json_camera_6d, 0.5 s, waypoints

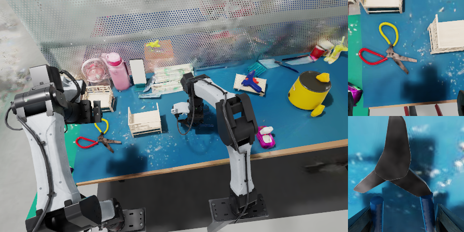R 94 16 956, 3 55 83, -2 -83 55, 60. L -291 -2 667, -1 9 100, 100 -9 2, 98. Camera 847, -2 -56 -83
{"right": {"position": [0.094, 0.016, 0.956], "rotation": [-0.999, 0.032, 0.012, -0.020, -0.833, 0.552], "gripper": 0.060}, "left": {"position": [-0.291, -0.002, 0.667], "rotation": [-0.093, -0.991, 0.093, 0.996, -0.091, 0.019], "gripper": 0.098}}

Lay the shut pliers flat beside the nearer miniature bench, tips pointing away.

{"right": {"position": [0.063, 0.027, 0.950], "rotation": [-0.666, -0.600, 0.443, 0.746, -0.560, 0.362], "gripper": 0.019}, "left": {"position": [-0.290, -0.002, 0.667], "rotation": [-0.093, -0.991, 0.093, 0.996, -0.091, 0.019], "gripper": 0.098}}
